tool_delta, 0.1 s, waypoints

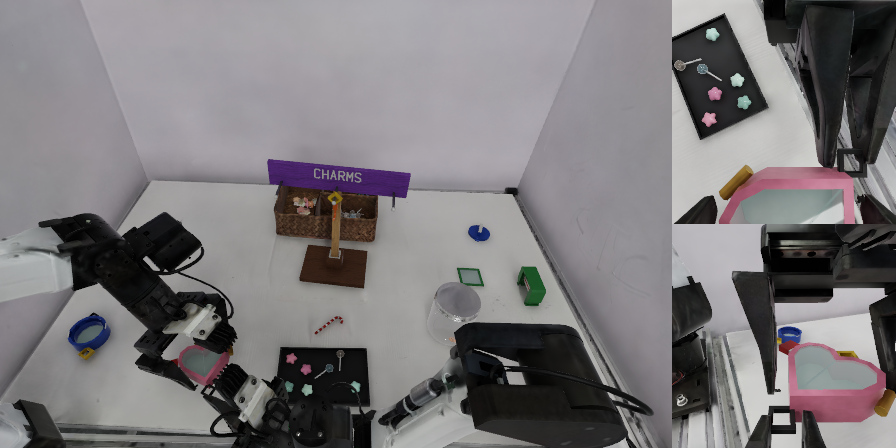R -162 553 245, -90 5 44, 44 -4 90, 16. L -184 541 298, 50 84 -19, -43 5 -90, 84. Camera 691, 1 67 75, 100 -2 0

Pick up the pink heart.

R503500500500500500488 L498499444501499499499
